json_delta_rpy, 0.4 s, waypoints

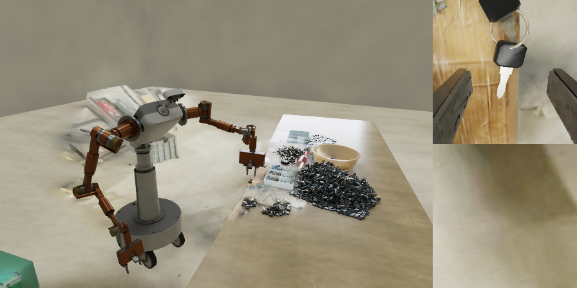R 412 -442 -475, 16 -1 -99, 1 -100 1, 84. L 835 204 47, -1 0 -100, -95 -30 1, 41. Base. Camera 1668 -1216 844, -58 74 -34, 79 62 0

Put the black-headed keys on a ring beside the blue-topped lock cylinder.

{"right": {"position": {"x": 0.1, "y": 0.1, "z": 0.0}}, "left": {"position": {"x": 0.9, "y": -13.3, "z": -0.4}, "rotation": {"roll": 0.2, "pitch": 0.1, "yaw": 1.0}, "grip": 0.50}, "base": {"forward": 0.0, "left": 0.0, "turn_left": -0.2}}
